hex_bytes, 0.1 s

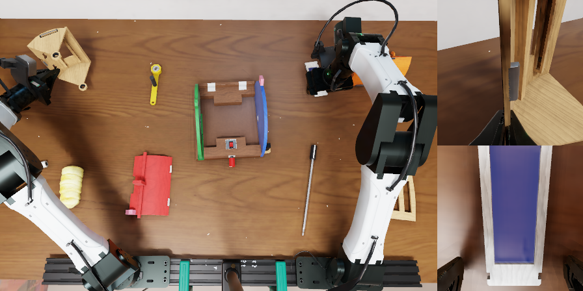R 304 772 440, -3 99 16, 99 0 16, 72. L -463 720 465, 50 27 82, 86 -3 -52, 3. Camera 786, 0 95 32, 100 0 0

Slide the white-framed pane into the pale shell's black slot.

8067F47FF7FE7FC7ED3F97E97FE8077FC7FA7F2FFF
